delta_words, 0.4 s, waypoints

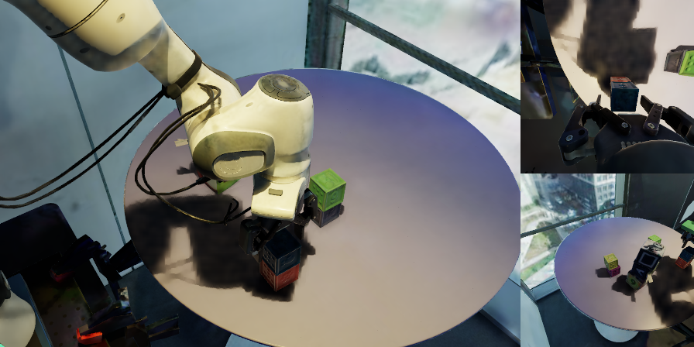R 31 710 551, -1 100 0, 83 1 56, 88. Camera 807, 0 69 72, 100 0 0

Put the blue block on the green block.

R right 5 down 14 away 3 tipaway 0 close 43
